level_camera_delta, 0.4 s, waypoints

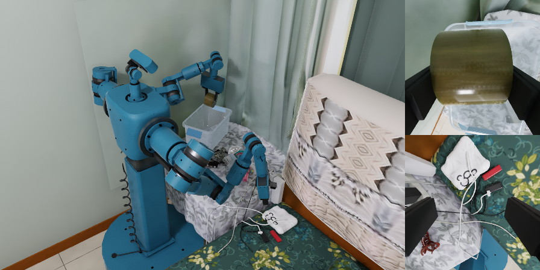R 287 1145 1185, 21 97 14, -10 16 -98, 72. L 54 1045 1950, -6 97 22, 87 16 -47, 57. Camera 1314, 0 56 83, 100 0 0

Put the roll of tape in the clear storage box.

R500500500500500500500 L499630500500500500459
